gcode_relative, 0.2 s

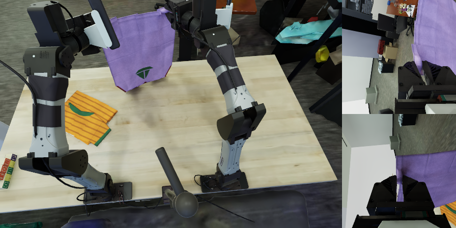R 549 -56 442, 87 45 -21, -19 -8 -98, 11. L 456 160 461, 88 -36 -32, -41 -21 -89, 12. Camera -112 -20 851, 48 -3 -87, -8 -100 -1

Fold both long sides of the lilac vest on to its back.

T1 G91 G1 X-0.1 Y0.0 Z0.8 A-0.1 B-0.3 C-0.1 S0.0
T2 G91 G1 X0.3 Y0.8 Z1.5 A0.0 B-0.3 C0.0 S0.0
